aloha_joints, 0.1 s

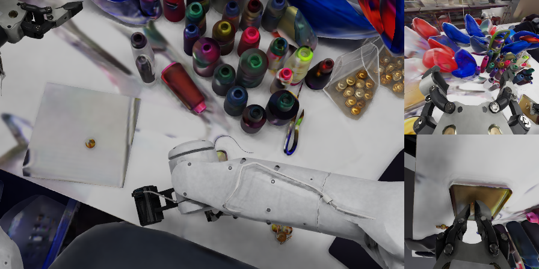R joints -4 -83 -27 -97 -30 -25 65, 265 21 21, 0 0 -100, 82 58 0, 9. L joints 83 -85 -122 -126 50 -31 -62, 462 336 321, 93 -28 -25, -28 -96 3, 120. Camera 199 -6 1025, 16 6 -98, 34 -94 0
[1.455, -1.478, -2.126, -2.203, 0.875, -0.549, -1.082, 1.00, -0.072, -1.448, -0.468, -1.685, -0.517, -0.434, 1.129, 0.07]

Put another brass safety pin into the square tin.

[1.455, -1.478, -2.126, -2.203, 0.875, -0.549, -1.082, 1.00, -0.049, -1.427, -0.465, -1.720, -0.517, -0.459, 1.131, 0.07]
